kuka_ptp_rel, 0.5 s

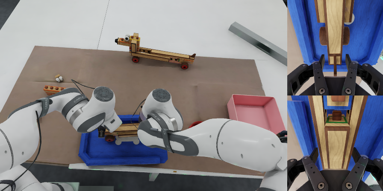R joints 17 1 31 -135 17 142 119, 333 16 67, -4 20 -98, -99 -13 1, 81. L joints -39 -21 -2 -150 8 121 42, 309 211 92, -4 19 -98, -99 -11 2, 52. Camera 0 -1 975, 51 1 -86, 6 -100 2

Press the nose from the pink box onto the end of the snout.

R: PTP_REL {A1 -0.86, A2 -4.04, A3 -0.26, A4 0.83, A5 1.75, A6 -4.69, A7 -1.39}
R: GRIP(81.5)
L: PTP_REL {A1 -0.20, A2 -1.53, A3 -0.18, A4 3.08, A5 -0.28, A6 -4.74, A7 0.46}
L: GRIP(52.5)
